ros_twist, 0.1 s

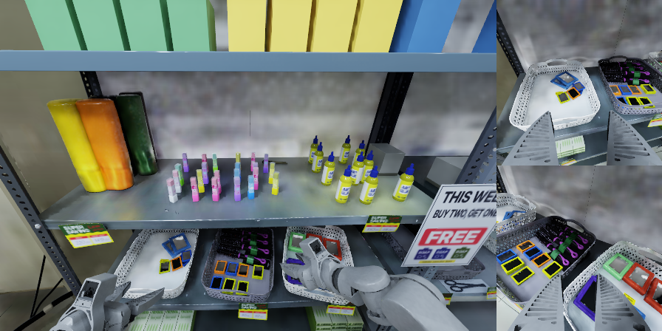R 532 -130 131, 70 31 -64, 49 -86 12, 61. L 417 328 155, 79 -14 -60, -17 -99 0, 99. Base. Camera 53 23 749, 89 0 -45, 0 -100 0

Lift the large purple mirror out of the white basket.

right_twist: {linear: {x: 0.126, y: -0.124, z: -0.070}, angular: {x: 0.09, y: 0.01, z: -0.86}}
right_gripper: {position: 0.062}
left_twist: {linear: {x: 0.000, y: 0.000, z: 0.000}, angular: {x: 0.00, y: 0.00, z: 0.00}}
left_gripper: {position: 0.100}
cmd_vel: {linear: {x: 0.000, y: 0.000}, angular: {z: 0.00}}
